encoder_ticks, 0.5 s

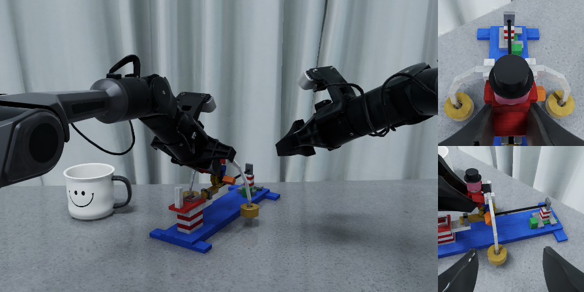R joints 8 95 -79 59 34 -71, 460 -117 168, 66 58 -48, 67 -75 1, 52. L joints -25 117 -109 -13 39 16, 513 24 111, 60 -42 -68, -57 -82 2, 24. Camera -287 31 369, 96 -3 -27, -3 -100 0
2137,3130,1152,2715,2439,1241,52,1769,3384,809,1899,2496,2227,24

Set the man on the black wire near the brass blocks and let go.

2137,3130,1152,2715,2439,1241,53,1765,3395,773,1905,2482,2226,12
